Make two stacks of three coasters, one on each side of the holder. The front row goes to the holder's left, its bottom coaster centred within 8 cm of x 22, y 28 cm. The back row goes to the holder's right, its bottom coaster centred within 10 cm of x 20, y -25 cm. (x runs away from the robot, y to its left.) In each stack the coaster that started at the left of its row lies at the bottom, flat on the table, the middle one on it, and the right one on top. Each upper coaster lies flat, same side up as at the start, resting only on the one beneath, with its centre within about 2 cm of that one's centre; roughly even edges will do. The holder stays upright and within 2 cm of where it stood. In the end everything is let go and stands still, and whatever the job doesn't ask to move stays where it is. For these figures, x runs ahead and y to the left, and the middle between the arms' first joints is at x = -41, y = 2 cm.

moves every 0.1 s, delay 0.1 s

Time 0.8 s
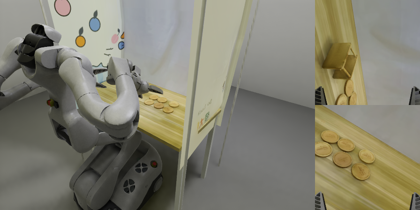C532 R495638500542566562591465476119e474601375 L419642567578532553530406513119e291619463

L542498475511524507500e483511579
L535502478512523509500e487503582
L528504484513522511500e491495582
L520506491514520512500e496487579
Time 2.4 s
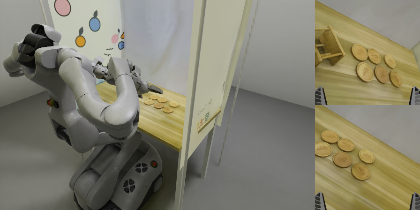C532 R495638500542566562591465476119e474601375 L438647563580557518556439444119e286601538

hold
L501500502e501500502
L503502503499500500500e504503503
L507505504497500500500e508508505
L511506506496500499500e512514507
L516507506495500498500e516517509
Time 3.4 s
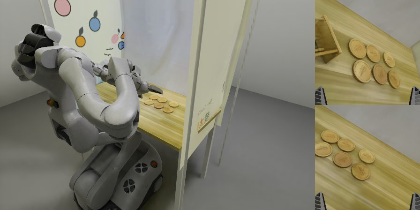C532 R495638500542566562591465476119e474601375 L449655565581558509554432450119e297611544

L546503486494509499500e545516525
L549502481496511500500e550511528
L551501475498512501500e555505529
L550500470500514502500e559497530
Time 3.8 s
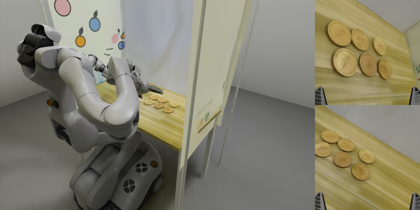C532 R495638500542566562591465476119e474601375 L466661556580560494549429449119e315617554

L546501468502516504500e562489530
L541502469504517506500e564480529
L535503472507517507500e563472526
L527506479511516508500e561465523
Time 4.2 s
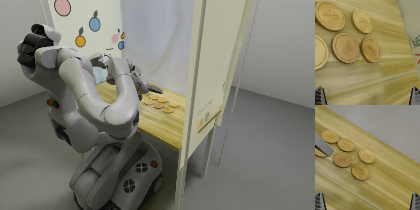C532 R495638500542566562591465476119e474601375 L482667542571567478543435437119e339612565

L519508489513515510500e558459518
L512509501515514511500e555455514
L507508513517513511500e549452509
L502507524518511511500e543451505
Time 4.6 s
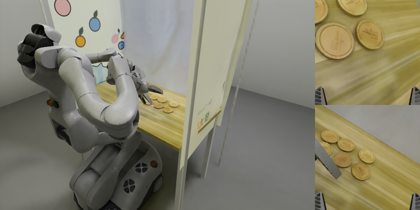C532 R495638500542566562591465476119e474601375 L487676538553582478537455419119e361597572

L498504534518508510500e537452501
L496499541518506509500e530454499
L495495545517505508500e526458496
L495491543515503507500e521464495
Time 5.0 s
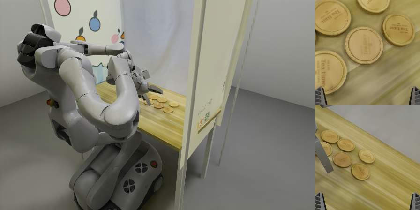C532 R495638500542566562591465476119e474601375 L484680552538592495532482407119e376580572

L495490537512502506500e516471494
L496491528509502505500e512479495
L497493516505501503500e507487497
L499496505e502494499
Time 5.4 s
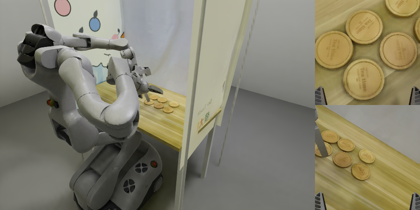C532 R495638500542566562591465476119e474601375 L482678565531595509531499405119e382570570

hold
L499500498
L498500498
L498500498
L499500498
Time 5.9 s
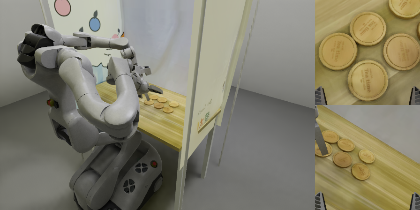C532 R495638500542566562591465476119e474601375 L482677566530595510531500405119e382569570

hold
hold
hold
L504507501500500500469
L508513503500500500469
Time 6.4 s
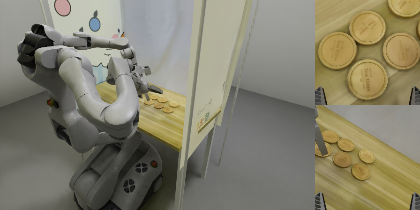C532 R495638500542566562591465476119e474601375 L482677566530595510531500405110e383569570

L509515504501500500487
L509515503
L508514503e511499493
L506513503e509499494
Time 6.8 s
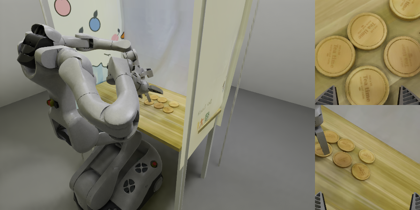C532 R495638500542566562591465476119e474601375 L485683567530595510530500405087e386570568

L508505505
L505505504
L502506503
L501507502
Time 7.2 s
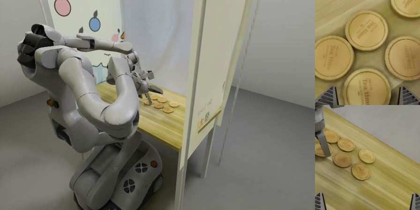C532 R495638500542566562591465476119e474601375 L486686567530595510530501405087e389571566

L501506502
L501506502
L501506502
L501507502
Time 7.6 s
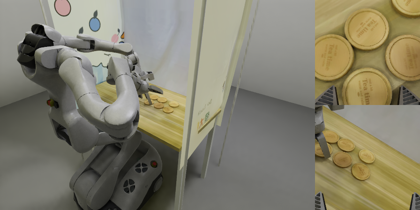C532 R495638500542566562591465476119e474601375 L487687567530595510530501405087e389571566

L501505502500500500496
L501502502
L500501502500500500492
L500501502500500500495
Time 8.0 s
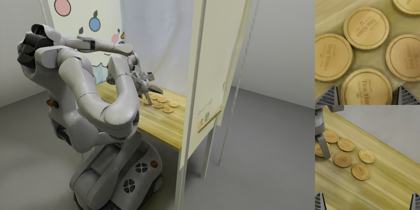C532 R495638500542566562591465476119e474601375 L487689567530595509530500405082e390572565

L500501503
hold
hold
hold
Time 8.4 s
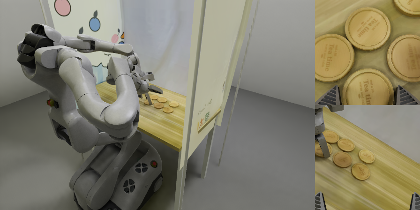C532 R495638500542566562591465476119e474601375 L487689568530595510530500405078e390572565

L500500500500500500480
L500500499500500500480
L500500499500500500487
L500500500500500500488
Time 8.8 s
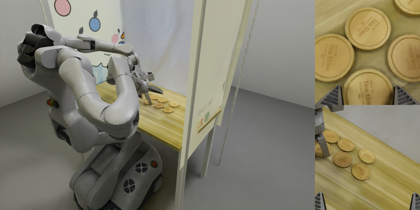C532 R495638500542566562591465476119e474601375 L487689568530595510530500405072e390572565

L500500500500500500488
L500496500
L500493499
L500485499
L501478500
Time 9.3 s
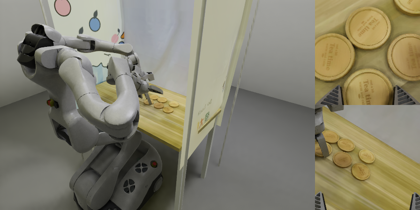C532 R495638500542566562591465476119e474601375 L486688568529595510530501405072e389571565

L502470501
L501465500
L502462501
L501461501
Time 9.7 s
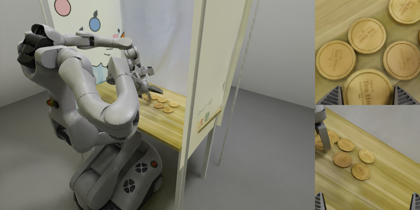C532 R495638500542566562591465476119e474601375 L486677568529595510530500405072e388566566

L502460501
L502460501e498465497
L502474501e499473497
L505484503
